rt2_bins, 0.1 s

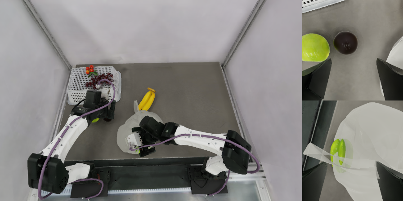R 143 37 114, -6 66 -75, 94 30 19, 87. L 312 234 132, 57 -12 -81, -19 -98 1, 82. Camera -90 -1 969, 49 -2 -87, -3 -100 1

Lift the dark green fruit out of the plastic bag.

0 128 128 123 125 132 125 0 128 128 128 128 128 128 15
